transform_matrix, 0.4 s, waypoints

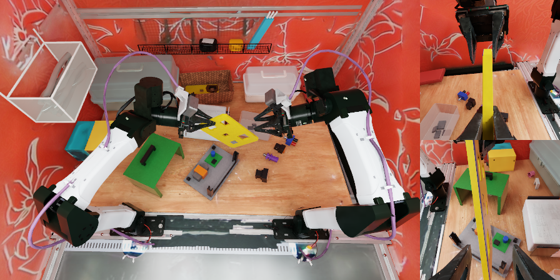R 241 -113 336, 7 89 -46, 100 -9 -2, 35. L 235 25 353, -4 -99 -16, -100 5 -6, 7. Camera -117 12 845, 51 3 -86, 2 -100 -2
right matrix: 0.061 0.996 0.070 0.241 0.455 -0.090 0.886 -0.113 0.889 -0.022 -0.458 0.336; gripper: 0.035
left matrix: -0.062 -0.997 -0.039 0.235 -0.153 0.048 -0.987 0.025 0.986 -0.055 -0.156 0.353; gripper: 0.007

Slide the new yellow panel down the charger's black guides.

right matrix: 0.035 0.999 0.038 0.235 0.402 -0.049 0.914 -0.108 0.915 -0.017 -0.404 0.343; gripper: 0.036
left matrix: 0.011 -0.998 -0.070 0.240 -0.185 0.066 -0.981 0.022 0.983 0.024 -0.183 0.338; gripper: 0.000
